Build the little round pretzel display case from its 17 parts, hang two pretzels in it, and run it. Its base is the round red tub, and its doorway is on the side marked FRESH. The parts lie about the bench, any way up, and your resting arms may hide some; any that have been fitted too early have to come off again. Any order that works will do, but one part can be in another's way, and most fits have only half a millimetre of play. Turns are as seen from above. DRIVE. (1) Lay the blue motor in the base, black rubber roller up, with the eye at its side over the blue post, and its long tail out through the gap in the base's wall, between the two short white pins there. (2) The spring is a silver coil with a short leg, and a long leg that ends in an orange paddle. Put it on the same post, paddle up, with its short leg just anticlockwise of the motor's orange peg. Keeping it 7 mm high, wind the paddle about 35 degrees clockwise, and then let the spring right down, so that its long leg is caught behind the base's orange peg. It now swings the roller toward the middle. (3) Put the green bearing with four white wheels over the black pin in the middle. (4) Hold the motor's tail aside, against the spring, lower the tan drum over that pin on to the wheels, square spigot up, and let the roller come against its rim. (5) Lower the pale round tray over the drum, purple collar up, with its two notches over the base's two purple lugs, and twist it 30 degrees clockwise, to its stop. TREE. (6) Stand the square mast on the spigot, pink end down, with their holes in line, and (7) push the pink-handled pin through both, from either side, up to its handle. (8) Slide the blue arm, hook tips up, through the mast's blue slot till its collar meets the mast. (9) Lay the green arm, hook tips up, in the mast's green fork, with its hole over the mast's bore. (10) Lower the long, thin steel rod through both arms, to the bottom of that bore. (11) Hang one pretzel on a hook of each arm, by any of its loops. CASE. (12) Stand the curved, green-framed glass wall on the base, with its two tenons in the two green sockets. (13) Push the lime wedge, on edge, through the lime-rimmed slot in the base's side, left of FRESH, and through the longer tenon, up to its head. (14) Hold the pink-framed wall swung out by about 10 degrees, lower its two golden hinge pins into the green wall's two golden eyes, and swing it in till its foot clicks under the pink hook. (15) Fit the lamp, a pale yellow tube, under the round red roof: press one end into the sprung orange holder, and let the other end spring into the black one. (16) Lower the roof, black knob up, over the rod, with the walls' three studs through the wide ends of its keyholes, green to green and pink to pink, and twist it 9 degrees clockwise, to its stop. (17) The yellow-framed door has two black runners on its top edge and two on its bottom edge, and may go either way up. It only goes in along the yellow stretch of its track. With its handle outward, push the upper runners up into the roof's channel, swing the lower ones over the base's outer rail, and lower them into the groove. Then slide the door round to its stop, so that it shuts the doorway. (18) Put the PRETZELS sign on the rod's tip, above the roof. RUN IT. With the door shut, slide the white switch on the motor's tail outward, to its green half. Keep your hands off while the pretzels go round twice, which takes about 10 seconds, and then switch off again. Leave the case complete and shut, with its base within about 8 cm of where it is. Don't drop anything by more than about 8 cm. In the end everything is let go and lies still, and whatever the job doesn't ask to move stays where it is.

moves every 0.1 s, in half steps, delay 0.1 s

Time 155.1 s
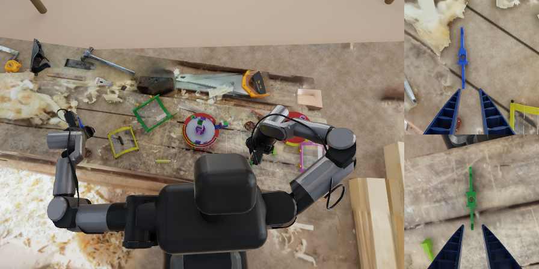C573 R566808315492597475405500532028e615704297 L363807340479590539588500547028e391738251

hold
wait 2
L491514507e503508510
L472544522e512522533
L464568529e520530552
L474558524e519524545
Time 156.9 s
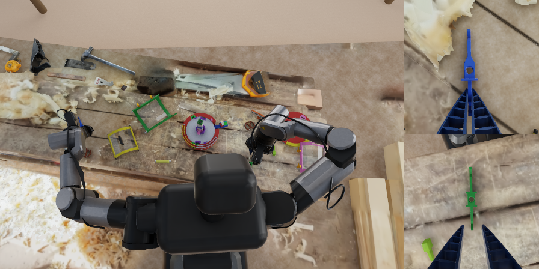C573 R566808315492597475405500532028e615704297 L357818345479590539588500548005e394742259

L498490500
L498480500
L498474502
L498474500
L498474498
L498474498
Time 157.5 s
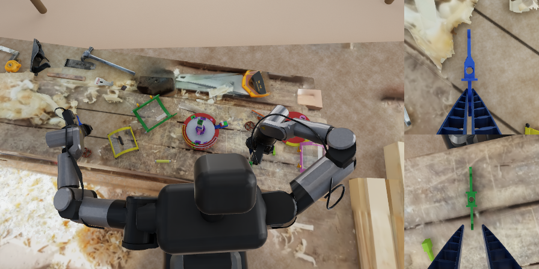C573 R566808315492597475405500532028e615704297 L357814345479590539588500548005e393740258

L498484498
L498494500
hold
hold
L508500501498504500496e500498500
L527500508496514498496e499494508
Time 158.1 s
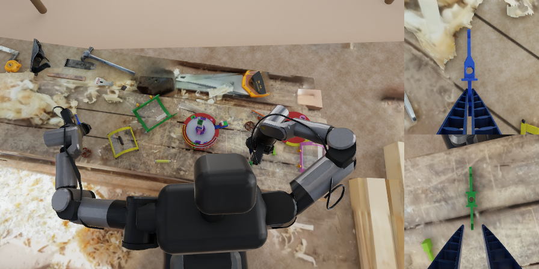C573 R566808315492597475405500532028e615704297 L358811345479590539588500548005e393738258

L555498516492528493496e501488520
L579494522489540491496e502480530
L593490523487550489496e501474538
L599482519487556487496e503470540
L599474513489558487496e503466538
